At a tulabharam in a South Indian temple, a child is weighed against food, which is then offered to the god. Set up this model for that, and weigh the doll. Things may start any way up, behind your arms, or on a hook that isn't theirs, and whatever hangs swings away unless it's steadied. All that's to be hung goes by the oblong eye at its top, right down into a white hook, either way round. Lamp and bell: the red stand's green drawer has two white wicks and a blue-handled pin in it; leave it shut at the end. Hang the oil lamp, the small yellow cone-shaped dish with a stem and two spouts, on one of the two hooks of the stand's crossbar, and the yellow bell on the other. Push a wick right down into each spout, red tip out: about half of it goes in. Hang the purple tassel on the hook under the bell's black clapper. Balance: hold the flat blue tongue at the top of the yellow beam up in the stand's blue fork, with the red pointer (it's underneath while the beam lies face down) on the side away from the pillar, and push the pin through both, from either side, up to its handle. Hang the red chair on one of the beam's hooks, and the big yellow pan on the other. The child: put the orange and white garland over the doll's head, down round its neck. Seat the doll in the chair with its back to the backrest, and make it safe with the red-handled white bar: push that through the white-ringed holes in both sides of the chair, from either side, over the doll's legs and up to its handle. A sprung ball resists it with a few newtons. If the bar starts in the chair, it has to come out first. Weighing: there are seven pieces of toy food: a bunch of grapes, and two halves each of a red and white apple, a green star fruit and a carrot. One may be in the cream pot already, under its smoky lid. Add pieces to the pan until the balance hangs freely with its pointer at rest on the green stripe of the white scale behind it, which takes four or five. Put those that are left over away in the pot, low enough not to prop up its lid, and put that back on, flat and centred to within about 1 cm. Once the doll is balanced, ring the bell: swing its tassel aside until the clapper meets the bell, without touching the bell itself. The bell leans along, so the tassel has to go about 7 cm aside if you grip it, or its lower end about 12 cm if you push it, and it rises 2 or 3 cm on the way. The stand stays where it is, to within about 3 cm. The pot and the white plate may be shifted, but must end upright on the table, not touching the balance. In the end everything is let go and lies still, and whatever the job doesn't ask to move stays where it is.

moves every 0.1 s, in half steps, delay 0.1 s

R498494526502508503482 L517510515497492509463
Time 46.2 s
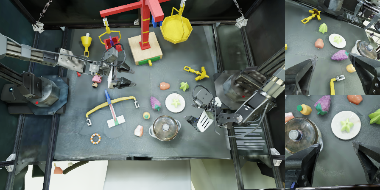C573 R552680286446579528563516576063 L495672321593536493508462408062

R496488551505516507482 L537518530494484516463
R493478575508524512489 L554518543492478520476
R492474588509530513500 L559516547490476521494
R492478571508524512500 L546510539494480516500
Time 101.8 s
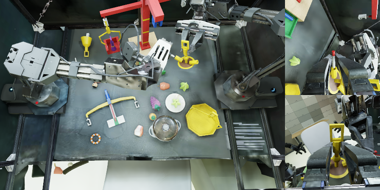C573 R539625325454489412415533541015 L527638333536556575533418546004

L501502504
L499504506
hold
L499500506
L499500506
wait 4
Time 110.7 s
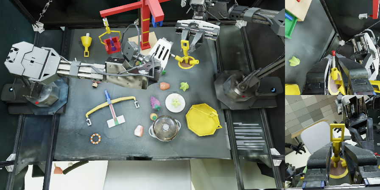C573 R539625325454489412415533541015 L527638334536556574533418546004

L502500496499500498496
L503498498
L505502494499500498496
L509500489
L511500488
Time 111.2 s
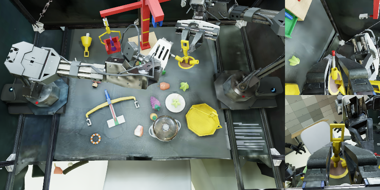C573 R539625325454489412415533541015 L527638334537556574532418547004

L514502488
L514508485
L517512486
L514514485
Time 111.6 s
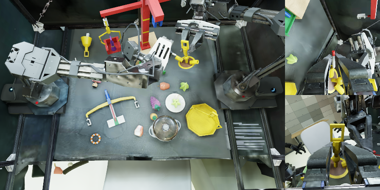C573 R539625325454489412415533541015 L528636334537556574530417547004

L511516488
L509516489
L508516490
L506516491
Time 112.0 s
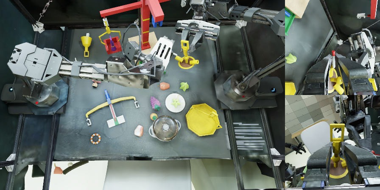C573 R539626325454489412415533541015 L529636334537556574530417547004

L505514489
L503514491
R498496501 L503512491
R499496503 L502512492
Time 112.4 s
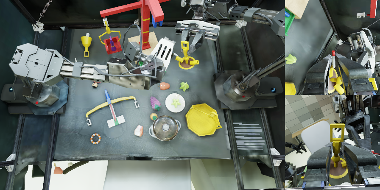C573 R539626325454490412415534540015 L529637334537555575530417546004

R499496503 L502510492
R499496503 L502510492
R498496501 L501512494
R498496501 L502510492
L502510492
L502510492
L501510494
R503502505 L500510490
R503506505 L500498493
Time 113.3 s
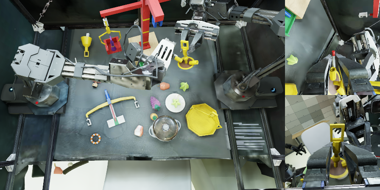C573 R538624325453487413414532541015 L530640332536557574533418547004

R504508499 L498486504
R504508495 L497484514
R503506498 L497486517
R502504496 L497486514
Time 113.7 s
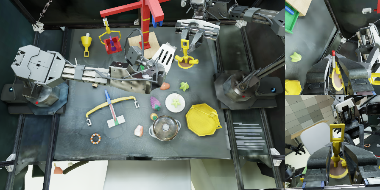C573 R539625325453488412415532541015 L530640330537557573534418547004

R501504497 L497488514
R501502497 L496488512
R501502497 L493492507501500497496
L489500502500500500496
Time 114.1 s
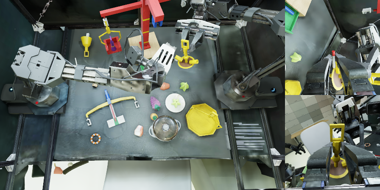C573 R539625325454489412415532541015 L530640331537557574534418546004

L485500506
L484496508
L487498506
L487498506
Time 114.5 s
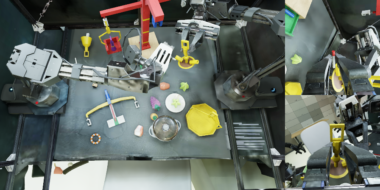C573 R539625325454489412415533541015 L528640332537556574534418546004

L484496508
L487498506
L489500505
L487500502
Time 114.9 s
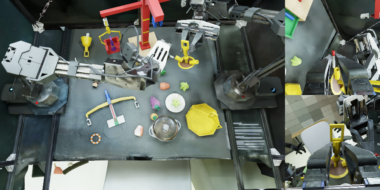C573 R539625325454489412415533541015 L526640334537556574534418546004

L488502501
L493504497
L498504497
L498502497
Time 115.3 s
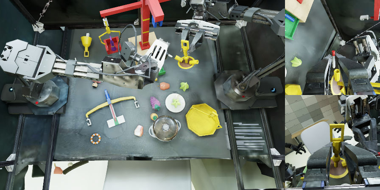C573 R539625325454489412415533541015 L525639334537556574534418546004

L498502497
L498502497
L498502494
L499502496
L499502496
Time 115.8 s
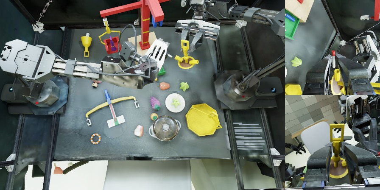C573 R539625325454489412415533541015 L525640334537557574534418546004

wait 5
L506496498
L512492497
L516488499
L517494500502502503496
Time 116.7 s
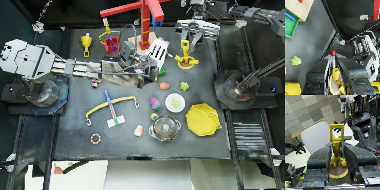C573 R539625325454489412415533541015 L525637334538557573532418547004

L514508500
L511512502
L510512500
L507514500
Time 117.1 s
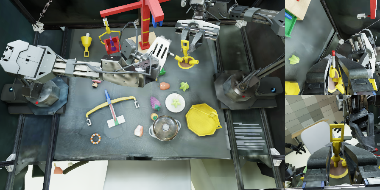C573 R539625325454489412415533541015 L526636334538556573533418546004

L507514500
L507514503
L506510501
L504506502
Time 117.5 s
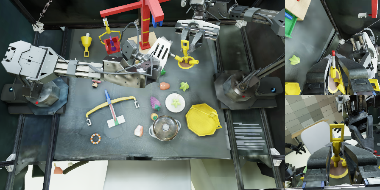C573 R539625325454489412415533541015 L527637333537557573534418546004

hold
hold
hold
hold
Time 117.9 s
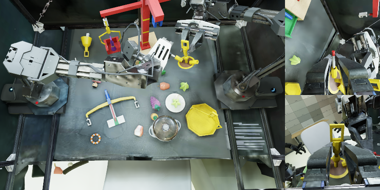C573 R539625325454489412415533541015 L527638334537557573534418546004

hold
L502500499500498500496
L504500495
L507500495
L507502493
L509502492
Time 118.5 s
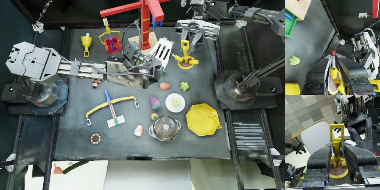C573 R539625325454489412415533541015 L528638334536557574534418546004

L508502490
L509502489
L509502489
L508500490
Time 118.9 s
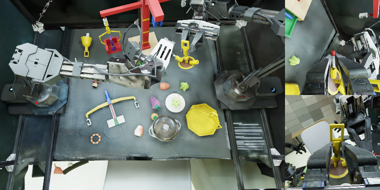C573 R539625325454489412415533540015 L528638334535557574534418547004

L506500491
L506500491
L507502488
L504502492
L504500495
L503500493
L503500493
L504500495
L504500495
L503502493
